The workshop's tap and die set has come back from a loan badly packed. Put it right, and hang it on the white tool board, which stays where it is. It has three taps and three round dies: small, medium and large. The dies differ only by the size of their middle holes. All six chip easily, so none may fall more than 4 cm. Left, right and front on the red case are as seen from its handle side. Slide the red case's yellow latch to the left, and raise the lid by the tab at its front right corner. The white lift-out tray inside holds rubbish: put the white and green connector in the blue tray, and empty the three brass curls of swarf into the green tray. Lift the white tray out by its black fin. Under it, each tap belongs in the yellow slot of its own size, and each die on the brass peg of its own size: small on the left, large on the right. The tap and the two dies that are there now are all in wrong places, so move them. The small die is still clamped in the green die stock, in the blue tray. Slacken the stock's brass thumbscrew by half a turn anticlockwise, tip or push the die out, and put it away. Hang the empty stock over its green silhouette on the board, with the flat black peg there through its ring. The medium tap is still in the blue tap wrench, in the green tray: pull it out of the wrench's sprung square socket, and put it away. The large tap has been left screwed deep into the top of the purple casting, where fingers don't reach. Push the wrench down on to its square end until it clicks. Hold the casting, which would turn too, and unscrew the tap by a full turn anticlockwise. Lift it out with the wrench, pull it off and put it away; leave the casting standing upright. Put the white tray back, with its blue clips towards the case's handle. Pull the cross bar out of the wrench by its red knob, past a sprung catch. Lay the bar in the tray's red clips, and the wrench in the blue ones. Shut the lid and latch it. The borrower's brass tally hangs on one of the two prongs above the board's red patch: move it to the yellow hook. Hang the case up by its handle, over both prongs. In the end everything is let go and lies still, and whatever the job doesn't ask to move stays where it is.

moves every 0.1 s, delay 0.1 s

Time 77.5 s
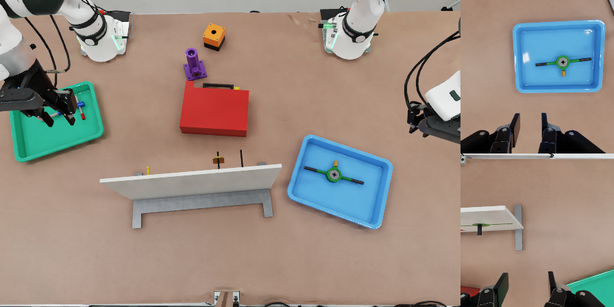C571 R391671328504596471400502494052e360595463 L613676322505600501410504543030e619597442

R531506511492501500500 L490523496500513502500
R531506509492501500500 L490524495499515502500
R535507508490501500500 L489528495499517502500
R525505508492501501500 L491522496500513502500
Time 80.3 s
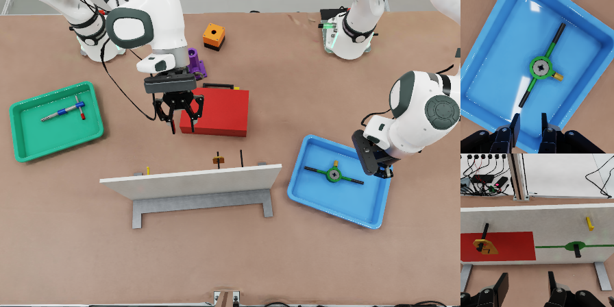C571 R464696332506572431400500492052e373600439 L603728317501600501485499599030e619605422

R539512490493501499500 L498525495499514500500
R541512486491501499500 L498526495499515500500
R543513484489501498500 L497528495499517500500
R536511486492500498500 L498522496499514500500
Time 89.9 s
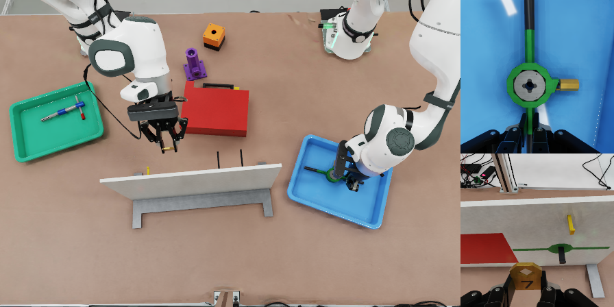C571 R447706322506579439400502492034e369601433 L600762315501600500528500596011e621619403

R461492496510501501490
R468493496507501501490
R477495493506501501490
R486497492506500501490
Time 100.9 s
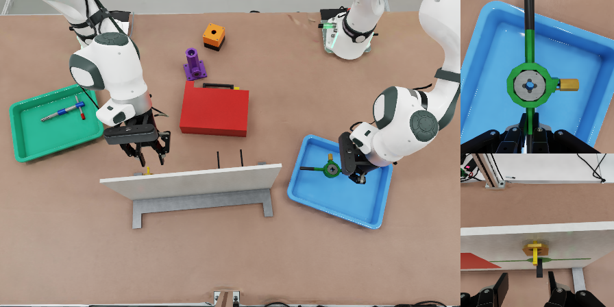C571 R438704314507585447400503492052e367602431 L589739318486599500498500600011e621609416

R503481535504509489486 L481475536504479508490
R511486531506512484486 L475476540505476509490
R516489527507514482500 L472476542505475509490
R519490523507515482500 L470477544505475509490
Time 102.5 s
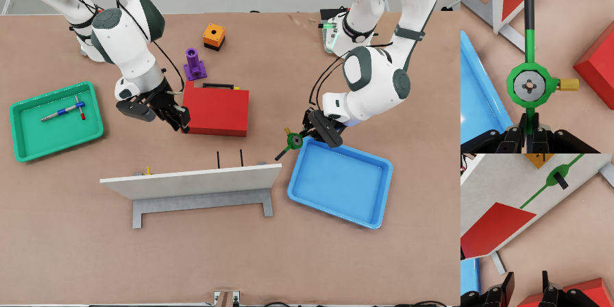C571 R460704339532589469421543544038e370599442 L553733348453588504438464570011e614600434

R520490517509514487500 L474490528505482505490
R518490514508513488500 L478490525505484504490
R519491515508513488500 L475491526506483504490
R521492515509514488500 L473490526506482505490
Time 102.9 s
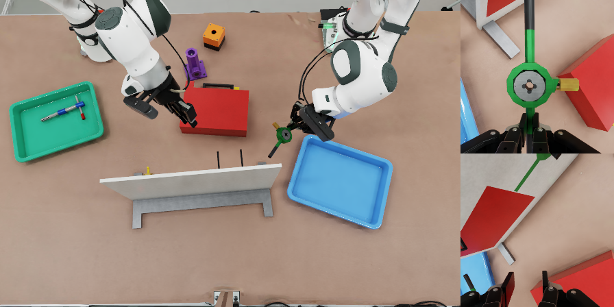C571 R466704344538589473432546557038e371599442 L543733355447585504431455557011e611599435

R519492513508513489500 L477490523505484504490
R521493513509513488500 L475490524506484504490
R523494513511514488500 L472490524507483504490
R521495511510512489500 L476490521506484504490
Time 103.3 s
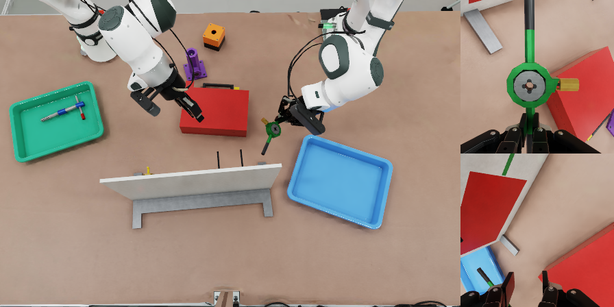C571 R471704350543587478443545569038e372599443 L533732361441581504427445542011e609599437

R522496511511513488500 L473490521507484504490
R524498511512513488500 L471490520508483505490
R522499508511512489500 L474490517508485504490
R524499507512512489500 L471490516508485504490
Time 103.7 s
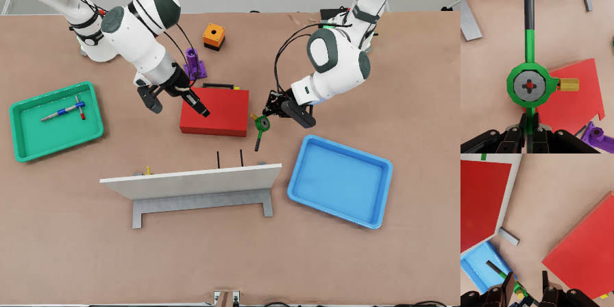C571 R476705355549586483455541579038e373599443 L522730368436577503426437525011e607599438

R525499506513513488500 L467489514509484505490
R525497504512512488500 L469490511508485505490
R527497503514513487500 L468490508508486505490
R528497502514513487500 L471492506508487504490
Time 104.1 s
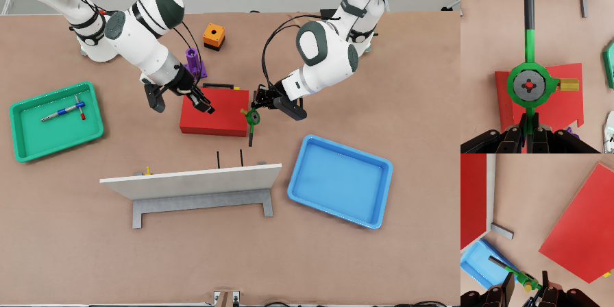C571 R480707359554583488467534588038e373599441 L512728373432573503428432510011e606599439

R525496500512512489500 L477494502506489504490
R526497499514512489500 L485497499503492502490
R525497498515512488500 L493499496501495501490
R524496497513511489500 L497500495500496500490
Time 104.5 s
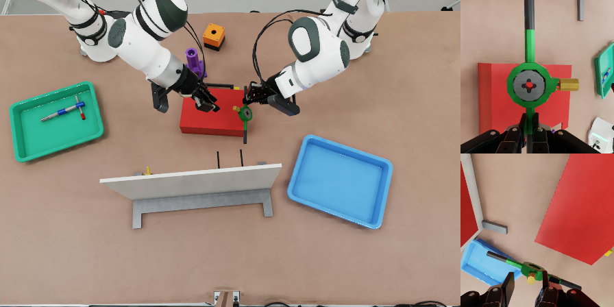C571 R485709362559580493480524595038e374600438 L507727375429571502429429501011e605600438

R522497496513510490500 L499499494500496500490
R520497495513510490500 L499499495500496500490
R519496494513510490500 L500499495499497500490
R517495494512508491500 L500499496
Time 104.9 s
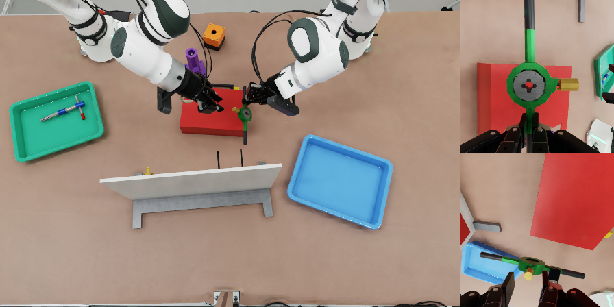C571 R488711363564577497489513599038e375602434 L507727374429571501429429500011e605600438

R517495494512508491500 L500499498
R517495493513509491500
R515493492510507492500
R512492492507505493500
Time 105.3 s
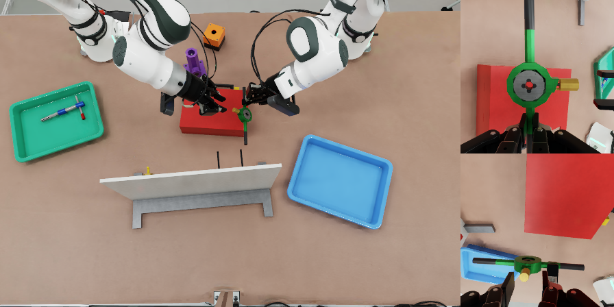C571 R490713363567574500496504600038e375603431 L506727374429571500429429499011e604600438

R510490492504504494500
R509489492503503495500
R508489492502502495500
R508489492502502496500
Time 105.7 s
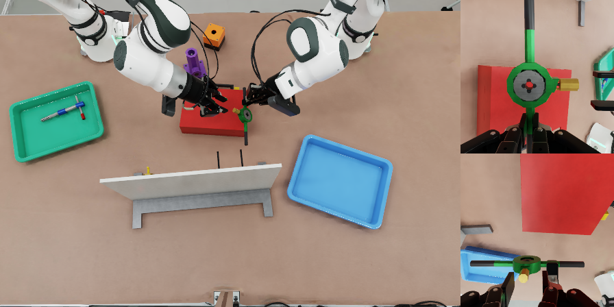C571 R491712363568573501497501600038e375604429 L506727374429571500429429499011e604600438

R506491493502502496500
R504495495
R502498498
hold
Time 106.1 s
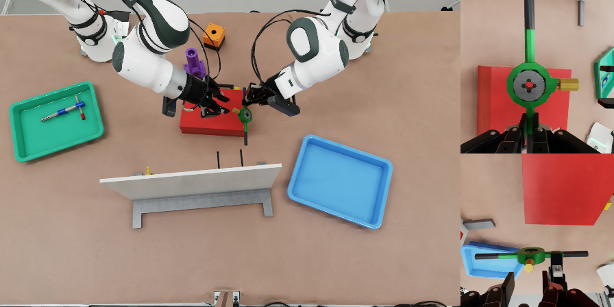C571 R493710361571570501500499600038e374604429 L506727374429571500429429500011e604600438

hold
hold
hold
hold
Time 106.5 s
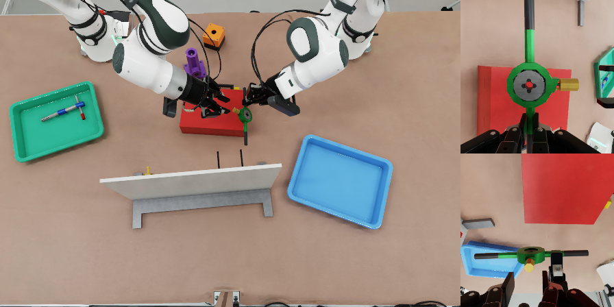C571 R493710361571570501499499600038e374604428 L506727374429571500429429500011e604600438

hold
R504507500500500501500
R508513499501501502500
R509514499
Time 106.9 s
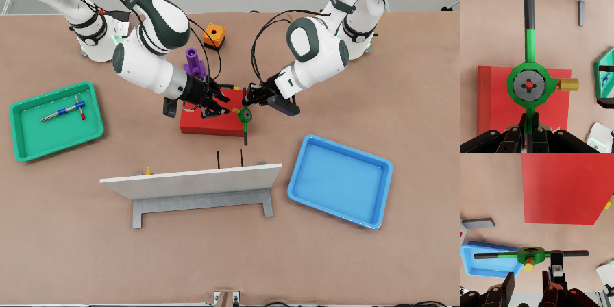C571 R493711361571570502499499600038e375605427 L506727374429571500429429500011e604600438

R512516498
R512515496
R512514495
R508511495
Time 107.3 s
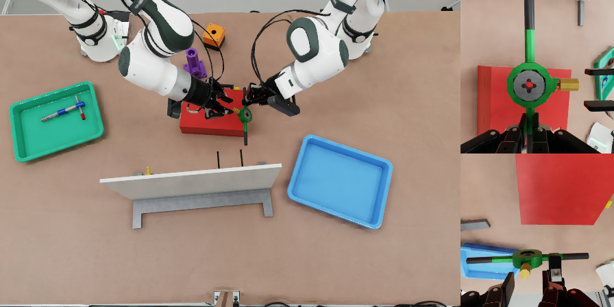C571 R496714362571570502499498600038e376606424 L506727374429571500429429500011e604600438

R507510495
R506510495499501503500
R507510495499501503500
R508511495499501503500
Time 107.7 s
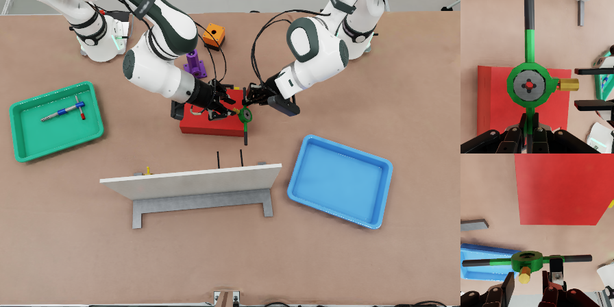C571 R498716362571570503499497600038e377608422 L506727374429571500429429500011e604600438

R507510496499501503500
R505508496499502503500
R503506496499502502500
R502505496499502502500
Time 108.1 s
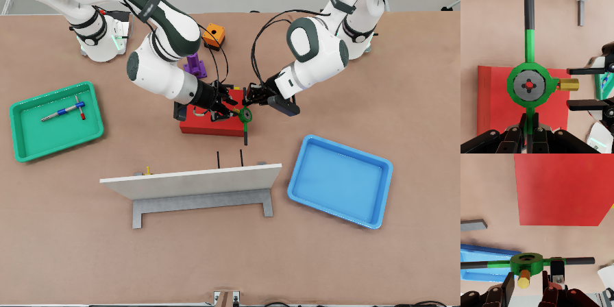C571 R500717362571570503499498600038e378609420 L506727374429571500429429500011e604600438

R501504496
R501503496
R501503497
R501502498
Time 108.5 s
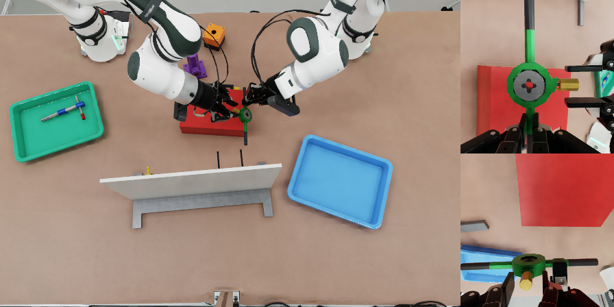C571 R500718361571571501500498600038e378610420 L506727374429571500429429500011e604600438

R501502499
hold
hold
hold
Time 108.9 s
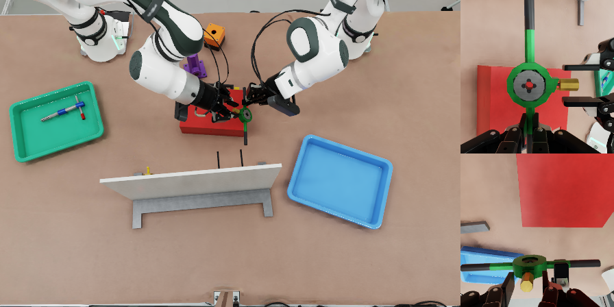C571 R500718361570571501500498600038e379610420 L506727374429571500429429500011e604600438

hold
R499500500500500500462
R500500501500500500462
R500500501500500500462
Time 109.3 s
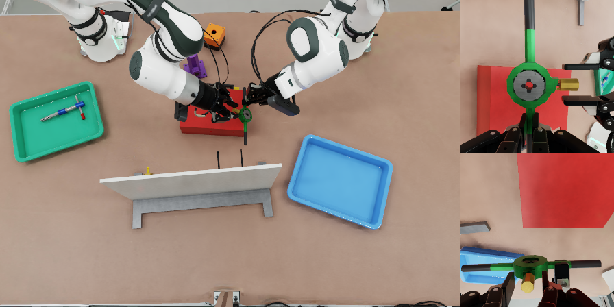C571 R500718361570571501501498600022e379610420 L506727374429571500429429500011e604600438

R500500501500500500477
R499499500500500500485
R499499500500500500485
R499499500500500500485
R499500500
R499499500
R499500500
R499499500
R499500500
R499500500
R499500500
R499500500
R499500500488488500490
R499500500477476500490
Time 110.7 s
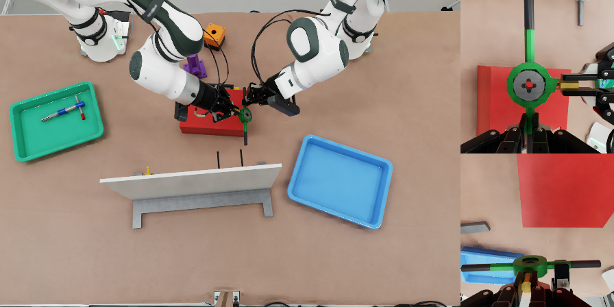C571 R500718361570571501499500600015e378610420 L506727374429571500429429500011e604600438

R499500500467466500490
R499501501464462500490
R500502501462461499490 L500502501
R500503502462460499490 L500503501
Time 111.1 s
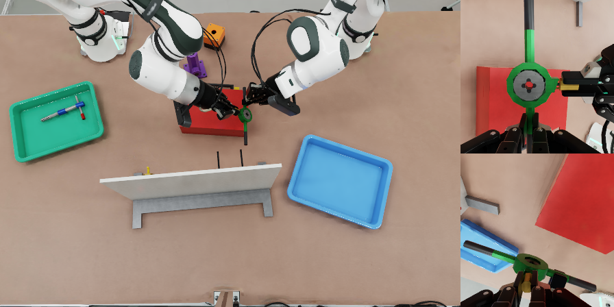C571 R500717360570572500465534587015e377610418 L506726373429570499430429500011e604600438

R499503502462460499490 L500503501
R499503502461459499490 L500502501
R499502502461459499490 L500502501
R499502502461459499490
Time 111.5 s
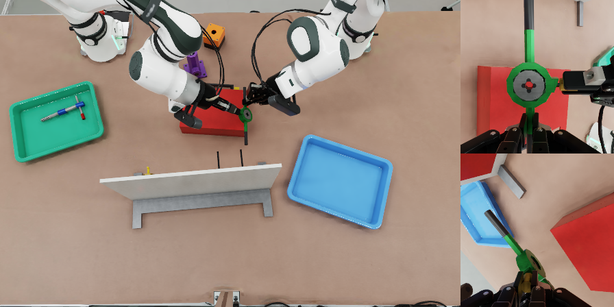C571 R500718360570572501436562546015e374612415 L507726374429571500429429500011e604600438

R499502502461460499490
R499502501461460499490
R498502501461460499490
R498502501462460499490
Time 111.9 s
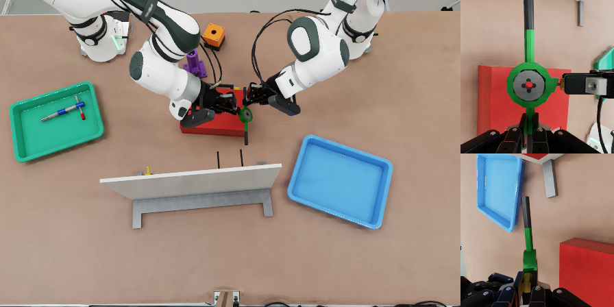C571 R501717360569572501428569490014e371614411 L507726374429571500429429500011e604600438

R498503501462460499490
R498503501462460499490
R498503501461459498490
R498503501461459498490 L498500500
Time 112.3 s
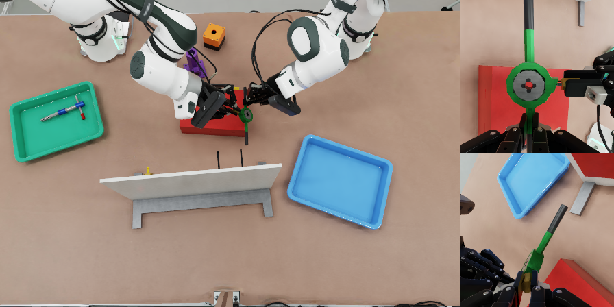C571 R501717361569573501444554438014e368616408 L507726374429571500429429500011e604600438

R498503501461459498490 L498500500
R498503501462460498490 L498500500
R497503501462460498490 L498500500
R497503501462460498490 L497500500
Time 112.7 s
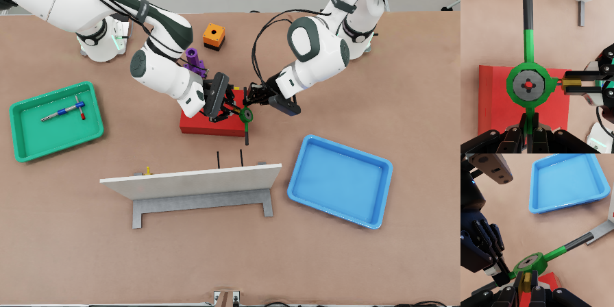C571 R501717361569573500478522405014e365618405 L507727374429571500429429499011e604600438

R497503501474471498490 L497500500
R497503501485483498490 L497500500
R497503501493492498490 L497500500
R497503501497495499490 L497500500
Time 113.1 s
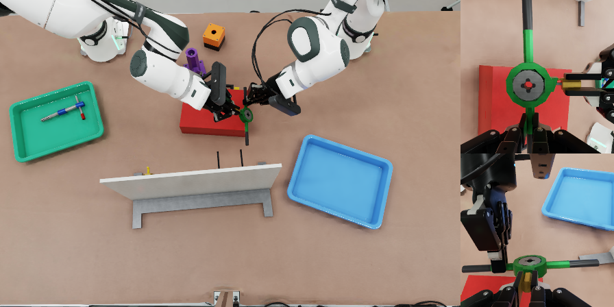C571 R501717361569572501500501400014e363620403 L507727374429571500429429499011e604600438

R497503501498497499490 L497500500
R497503501498497499490 L497500500
R497503501498497499490 L497500500
R497503501 L498500499
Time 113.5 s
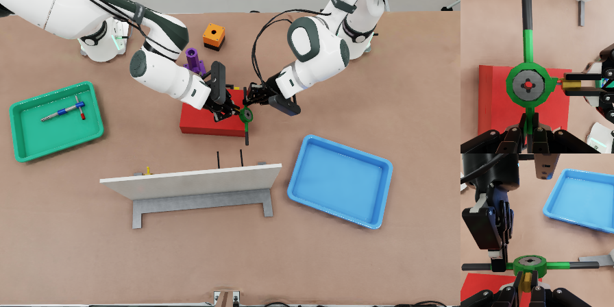C571 R501717361569572501502500400015e363620402 L507727374429571500429429500011e604600438

R498502500 L498500499
R498502500 L498499498
R499502500 L499499498
L499499498
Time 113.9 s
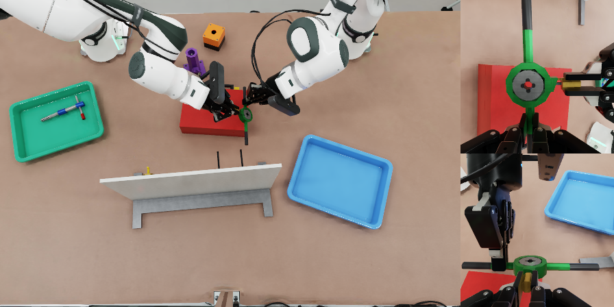C571 R500718361570571501503499400015e362621402 L507727374429571500429429499011e604600438

L500499498
L500498498
L500499498500500500523
L500499499500500500523
L500499499500500500523
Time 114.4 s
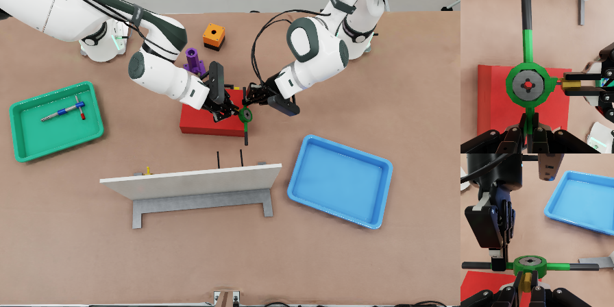C571 R500719361570572501504498400015e361621401 L505726374429570500430429501028e604600438

L502501499501499500512
R503496501 L507505501
R504495501 L508506501
R504495501 L508506501
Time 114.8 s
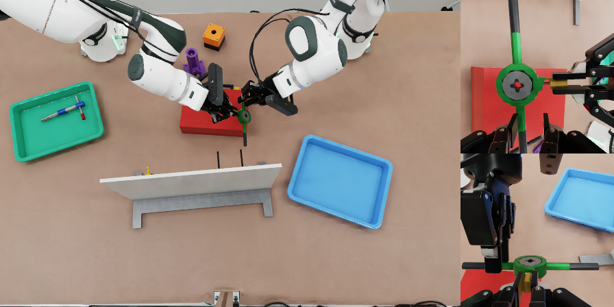C571 R499719361570572502504499400015e361621401 L505725373429570500430429501034e604600438

R504495501 L507506501
R504495501 L506505501
R503496500 L503503501
R502497499
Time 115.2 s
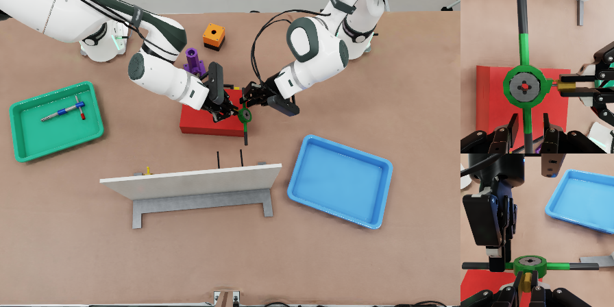C571 R500719361570571502504499400015e361621401 L506727374429571500429429499034e604600438

R501498498 L508492500
R500498498 L515483500
R499499498 L523475500499500500510
R498500499 L530468501498500499510
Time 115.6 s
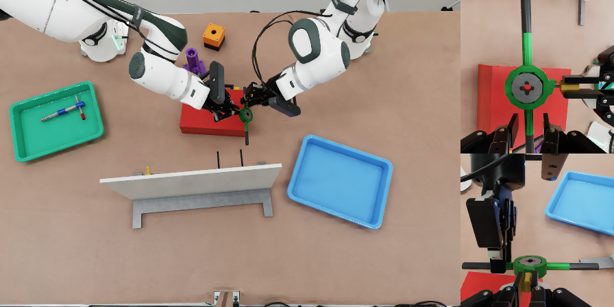C571 R501718361570571501503499400015e362621401 L508726373428570502430428498035e605599440

R498501500 L525472503497500498510
R498501500 L519478505497500498500
R498501500 L512486507497500498500
R498501500 L507491506
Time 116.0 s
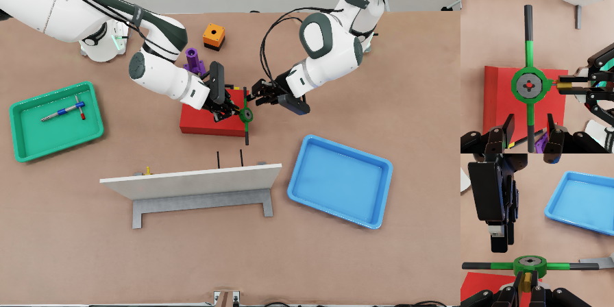C571 R501718361570571501503499400015e362621401 L513720373429570501430429498044e607597446

R498501500 L505494504
R498501500 L504494503
R498501500 L503493503
R498501500 L502494503
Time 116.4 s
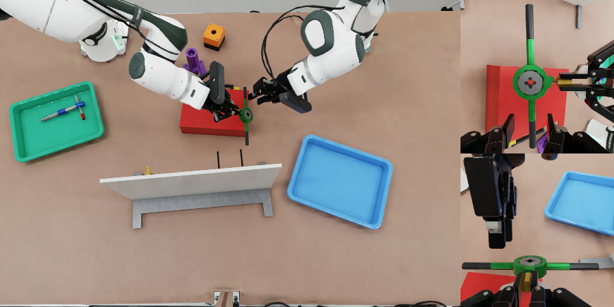C571 R501718361570571501503499400015e362621401 L514720373429570500430429499044e607597449

R498501500 L502496502
L501498502
hold
L498501501
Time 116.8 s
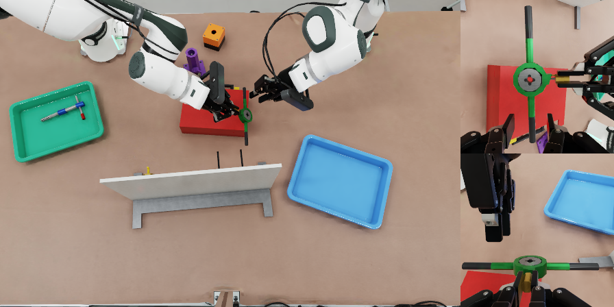C571 R500718361570572501503499400015e362621402 L515718374429571499429429500044e607597451

L498502500
L498501499
L498501499
L498501499
L498501499
L499501499
L499501498
L499501498
L499501498
L499501498
L499501498
L499501498
L499501498
L499501499e500500497
L501500499501501499500e501500499
L504498501501502498500e502499502
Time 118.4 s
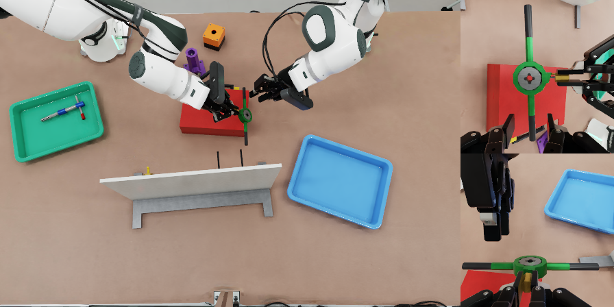C571 R500718361569572501503499400015e362621402 L515718374430571500429430500044e607596451

L508496502501503497500e503499507
L512492504501504496500e505498513
L516488508500505494500e507497520
L521483511500505492500e510496528
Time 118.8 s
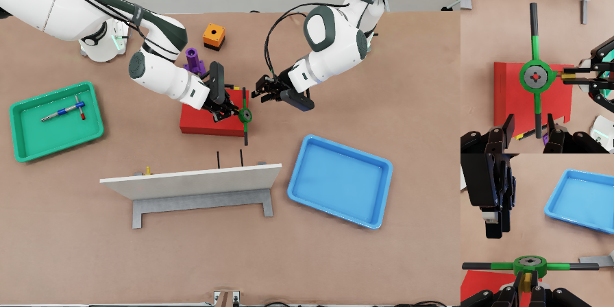C571 R500718361570572501503499400015e362621402 L518719374434575504425434502044e608596452

L526478514500505491500e514496537
L532475518500505489500e518496543
L539475522500505488500e522496548
L545476525500504486500e527497550
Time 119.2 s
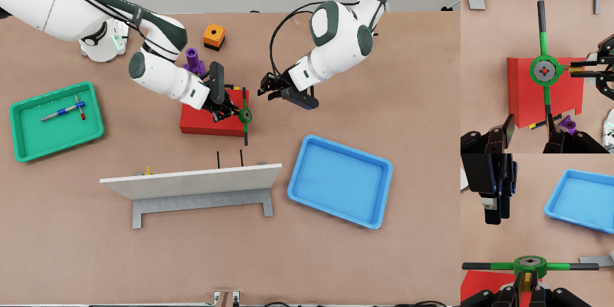C571 R500718361570572501503499400015e362621402 L525716376444582509418443506044e611596457

L550477527500503485500e532499551
L553477528499502485500e536501550
L556478528499500485500e540503548
L558480527499499485500e544505546
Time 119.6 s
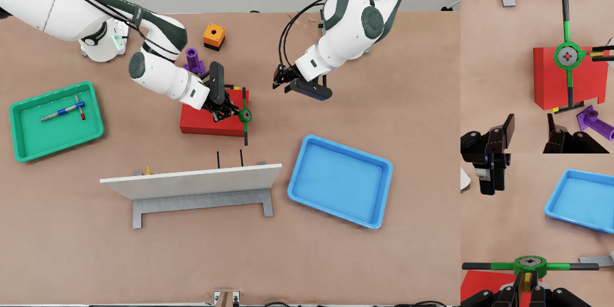C571 R500718361570572501503499400015e362621402 L539711380460591510409460509044e618595466

L559481527499498485500e547507542
L558483525499498486500e549509538
L556486524498497487500e550511534
L554488522498497487500e551513530
